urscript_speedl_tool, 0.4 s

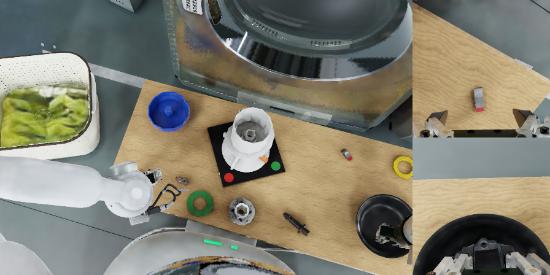R 458 1114 96, 0 100 -1, -96 0 27, 27. L -180 1091 258, -9 94 33, -97 0 -25, 80. Camera 1264, 0 95 32, 100 0 0

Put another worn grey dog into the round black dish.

speedl(in_tool([0.001, -0.002, 0.009, -0.01, -0.01, 0.03]), a=5) # right
rq_move(193) # right
speedl(in_tool([0.000, 0.000, 0.000, 0.00, 0.00, 0.00]), a=5) # left
rq_move(41) # left
